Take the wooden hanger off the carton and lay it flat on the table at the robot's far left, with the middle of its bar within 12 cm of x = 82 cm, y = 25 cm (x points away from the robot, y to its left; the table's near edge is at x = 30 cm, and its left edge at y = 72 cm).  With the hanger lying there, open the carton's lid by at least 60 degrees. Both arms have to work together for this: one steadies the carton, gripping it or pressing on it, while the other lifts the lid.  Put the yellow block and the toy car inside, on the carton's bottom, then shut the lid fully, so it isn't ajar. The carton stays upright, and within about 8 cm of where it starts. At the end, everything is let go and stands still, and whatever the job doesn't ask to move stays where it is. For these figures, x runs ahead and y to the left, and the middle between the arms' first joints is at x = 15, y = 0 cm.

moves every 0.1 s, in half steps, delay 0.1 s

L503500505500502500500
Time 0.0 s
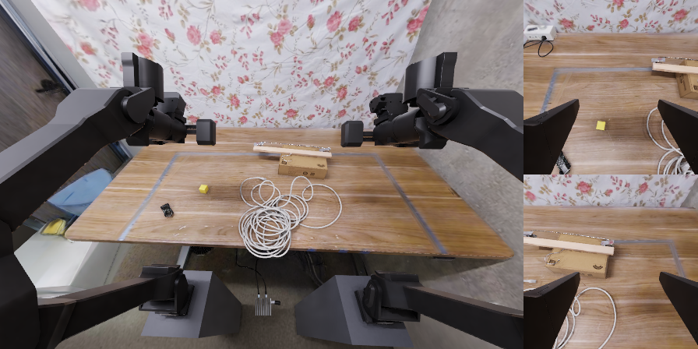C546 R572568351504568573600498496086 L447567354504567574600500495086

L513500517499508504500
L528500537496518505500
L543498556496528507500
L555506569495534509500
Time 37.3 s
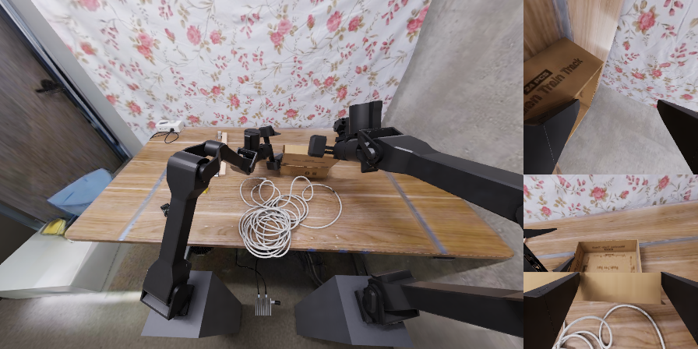C546 R555585361497559581599513495086 L521607402570517569478413544084

R505518485 L496520499
R507518485501502498500 L496520499
R508518488 L494520500
R508518488 L496520499
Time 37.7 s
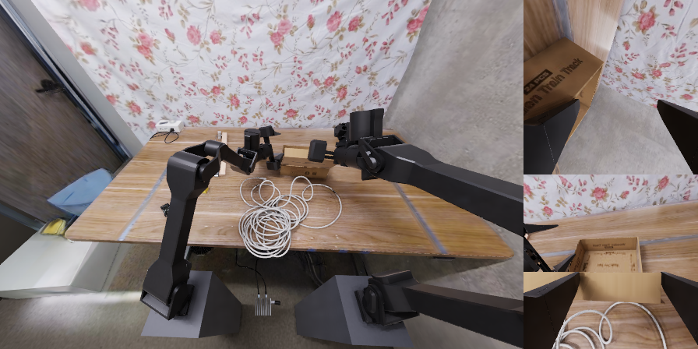C546 R555587359496557582599513495086 L521607402570517569478413544084

R508516490499504497500 L496520499
R508518490 L496520499
R507516492 L496520499
R508518490499502497500 L496520499
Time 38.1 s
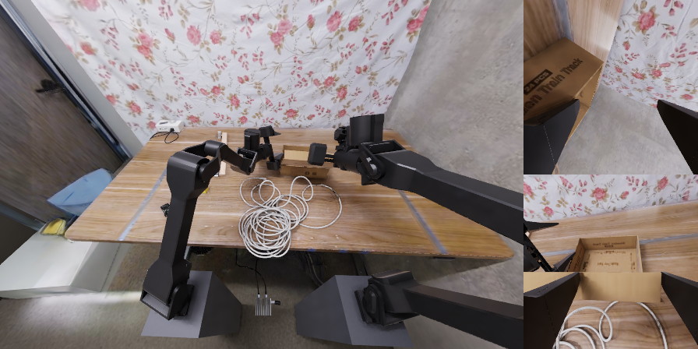C546 R555588357497556583599513495086 L521607402570517569478413544084

R508516490 L496520499
R507516492 L496522499
R507518492 L494520500
R509516492499502497500 L496520499
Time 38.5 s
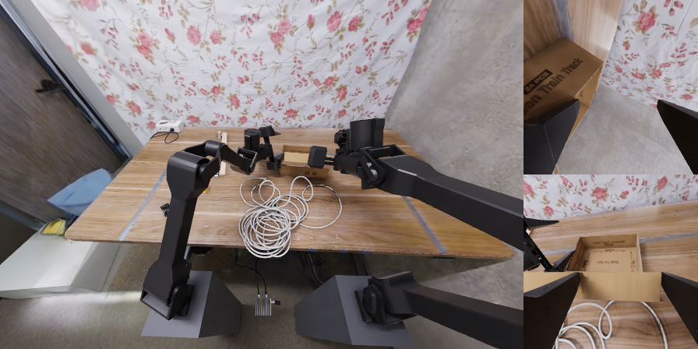C546 R554589356497555583599513495086 L521607402570517569478413544084

R507516492 L496522499
R508518490 L496520499
R508516490499504497500 L494520500
R507514492 L494520500
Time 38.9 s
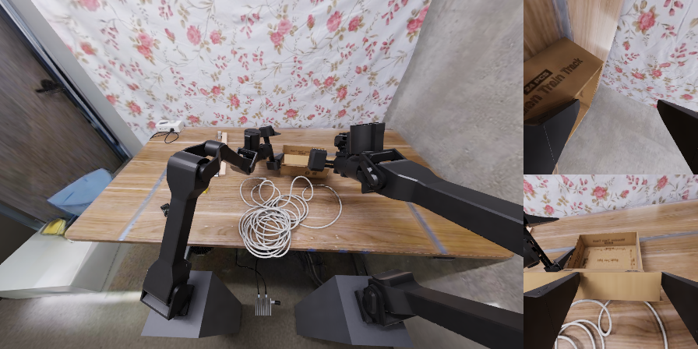C546 R554590354497555584599513495086 L521607402570517569478413544084

R508512496 L496520499
R507510498 L496520499
R508510501 L494520500
R508510501 L494520500
R507510498 L496520499
R507508498 L496520499
R507510498 L496520499
R506510500 L494520500
R506508500 L496520499
R507508498 L496522499494498504500
R508508501 L494520500
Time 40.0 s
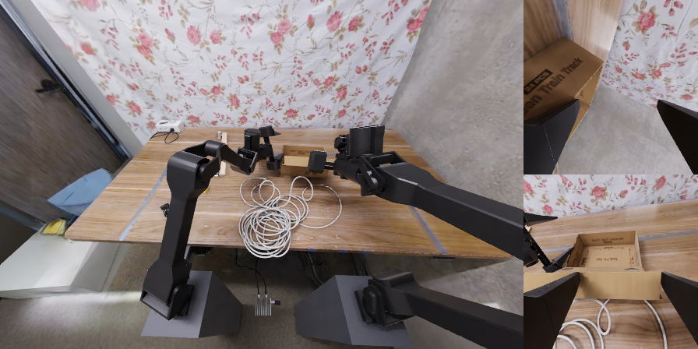C546 R555590354498555584599513495086 L521607402570517569478413544084

R506508500 L494520498
R506508500 L496518499
R507482492 L497480497
R504458482 L494438498
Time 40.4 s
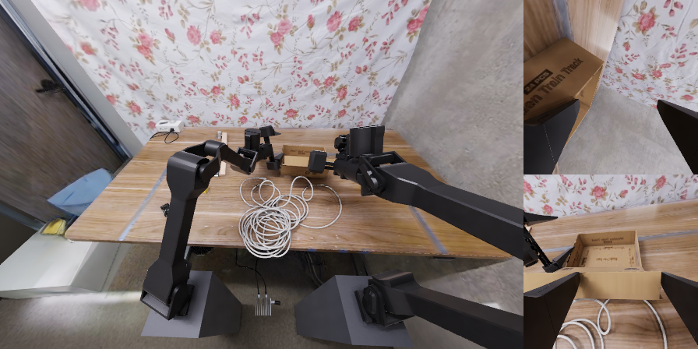C546 R555589352498556583599512494086 L521606401569522569480414547084

R490436472500502500479 L480430498
R475428462502500501479 L462432500
R483456473500502500493 L470466501
R499486491500502500508 L487486502
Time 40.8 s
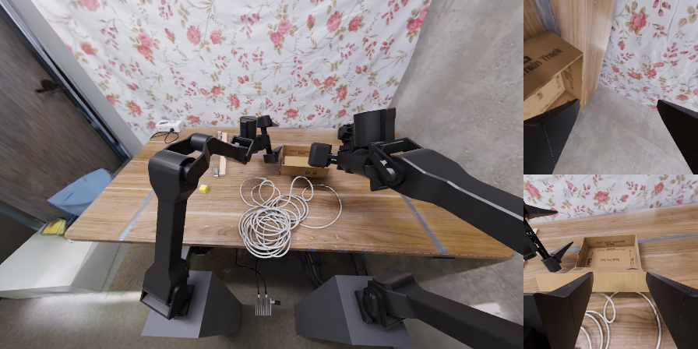C546 R551578347498556583599512494067 L516595401569522569480414547084

R506502502 L500492500
R504502501 L496492501
R504500501 L496490501
R504500501 L496490501
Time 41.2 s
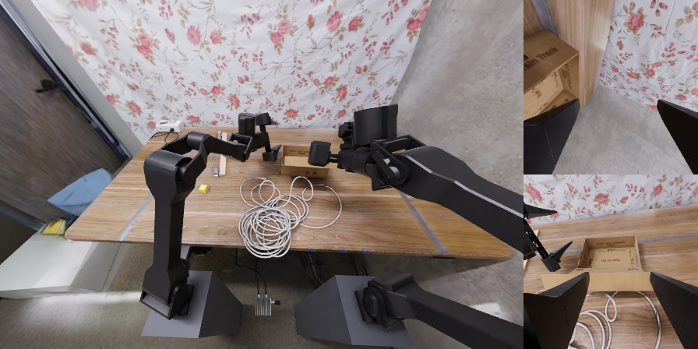C546 R552578347498556583599512494066 L517594401569522569480414548084

R504500501 L497490503
R506500502 L495492503
L496494501
L495496503
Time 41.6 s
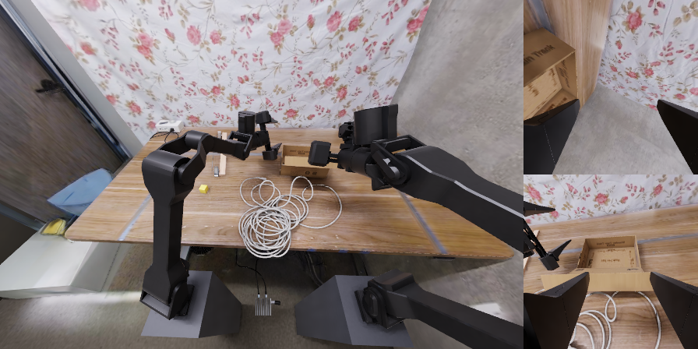C546 R552578347499556583599512493066 L517592401569522569480414547084

hold
hold
hold
hold
hold
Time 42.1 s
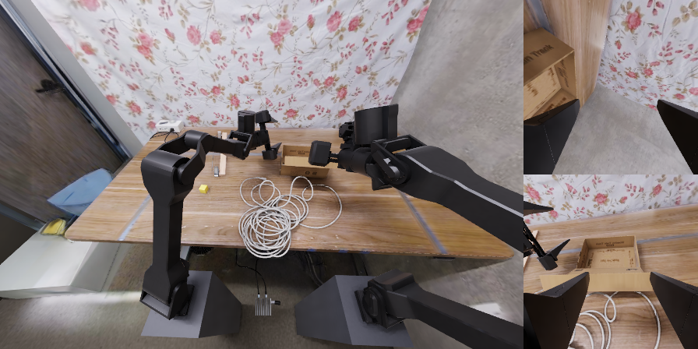C546 R552578347499556583599512493066 L516592401569522569480414547084

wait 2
L497500501
L490494505503498505500
L482486509507498511500
L473476512510496516500
L463468515512494521500
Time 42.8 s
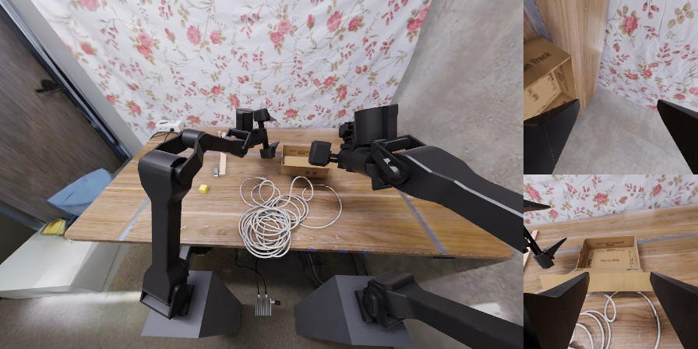C546 R552578347499556583599512493066 L513590403567524570485412544084

L453460516513494525500
L445454513513494530500
L437450513516492535500
L430446508515492539500
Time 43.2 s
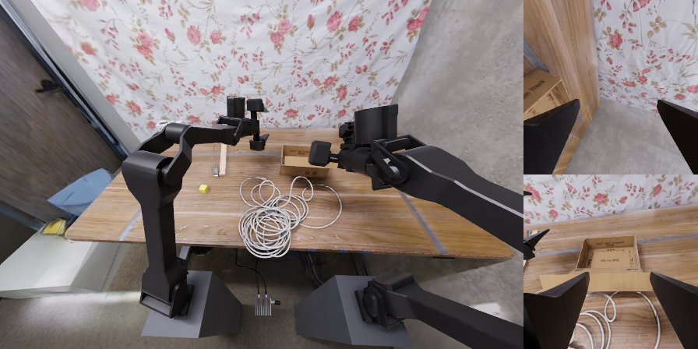C546 R552578347499556583599512493066 L500580406557531576505406534084

L423440504515492543500
L415436495515494545500
L412434486513496549500
L407434476511496550500
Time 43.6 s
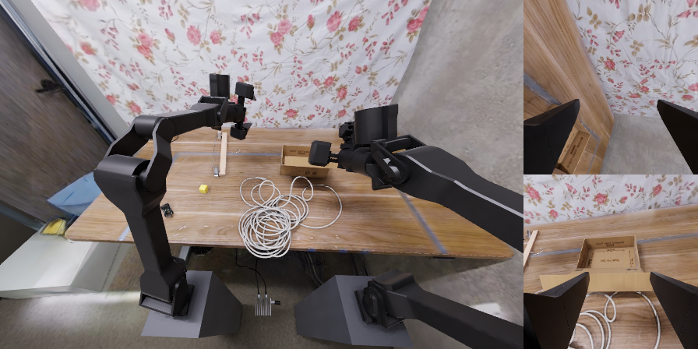C546 R552578347499556583599512493066 L486569405545538581530408526084

L406434467508496551500
L407434457508498553500
L407436444505500554500
L408438434503500556500
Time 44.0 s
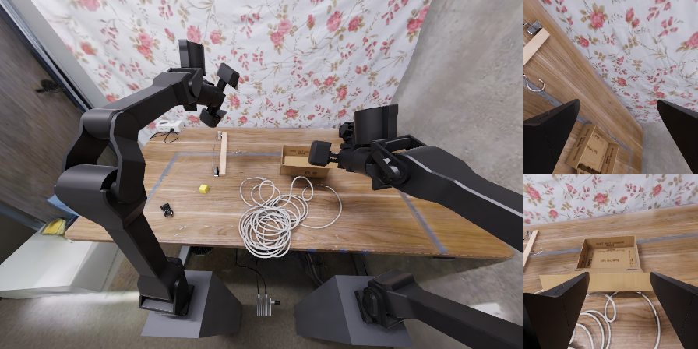C546 R552578347499556583599512493066 L467555397529547583561424522084

L413440425499502554500
L419444419498504552500
L428450413496506549500
L431456410494506549500
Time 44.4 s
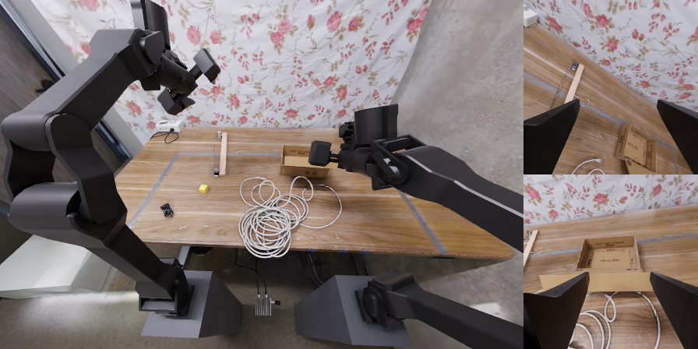C546 R552578347499556583599512493066 L448542379512557581587455519084

L438462406491506546500
L447468407491508541500
L456472412490508537500
L462478418491508533500
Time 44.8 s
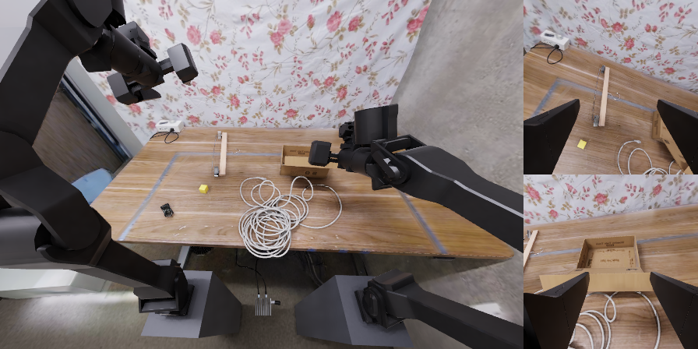C546 R552578347499556583599512493066 L439536363501563578596479516084

L470482425491508528500
L477484436492506525500
L484488446494504519500
L488494460496504513500
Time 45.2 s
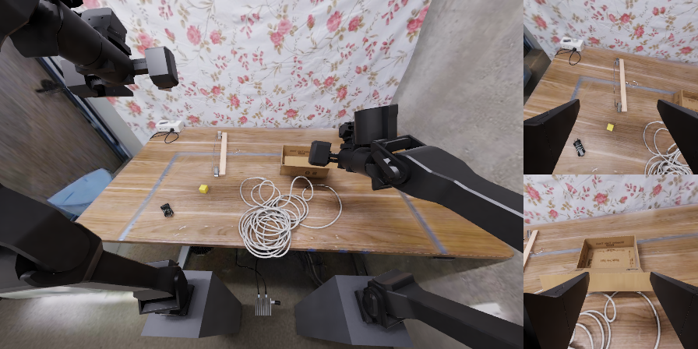C546 R552578347499556583599512493066 L434533349493567574599497512084

L493494477497502508500
L499496491
hold
hold
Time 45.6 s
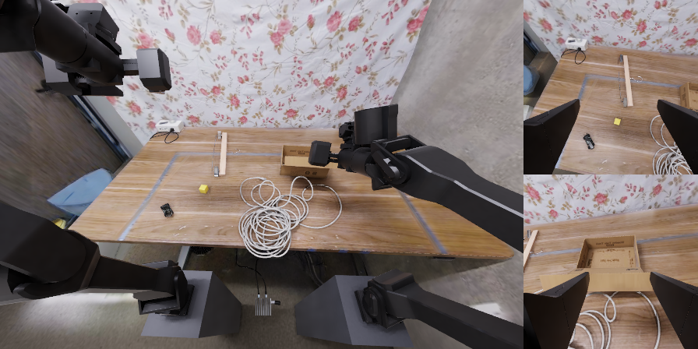C546 R552578347499556583599512493066 L433532346492567573599500511084

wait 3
R495498503501498498500
R482496511499492497500
R463494522495486496500
R443492534494478494500
R422492544494470492500
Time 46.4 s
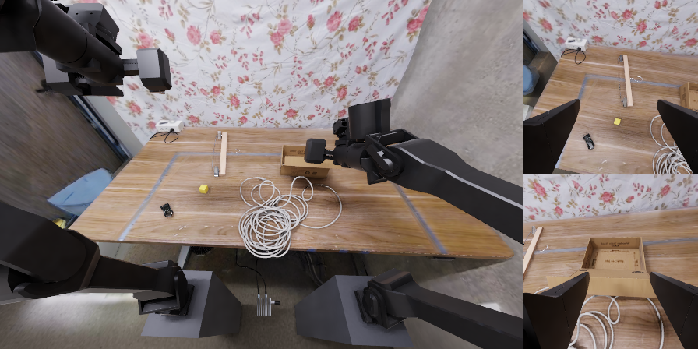C546 R544577353491559581600508504066 L433532346492568573599500511084

R406496549492464491500
R386502551493458489500
R371508552493456489500
R359520550493452489500
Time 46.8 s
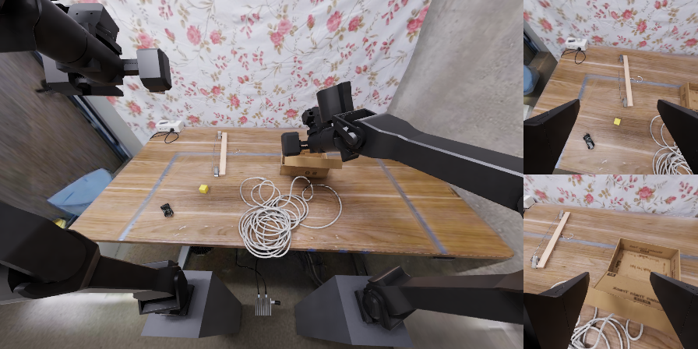C546 R520578363473564572594503533066 L433532346492568573599500511084

R348528547493450489500
R338542537493446489500
R334554523495446490500
R334564510497446491500
